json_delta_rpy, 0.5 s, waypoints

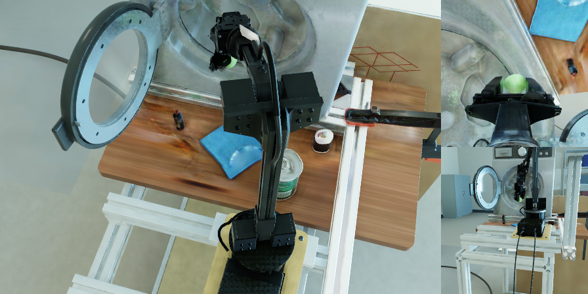R 318 141 153, 39 16 -91, -83 49 -27, 37. Camera -269 -17 864, 48 14 -86, 28 -96 -1

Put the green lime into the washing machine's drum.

{"arm": {"position": {"x": 43.4, "y": -13.0, "z": -4.6}, "rotation": {"roll": 0.1, "pitch": 0.0, "yaw": -4.8}, "grip": 0.46}}
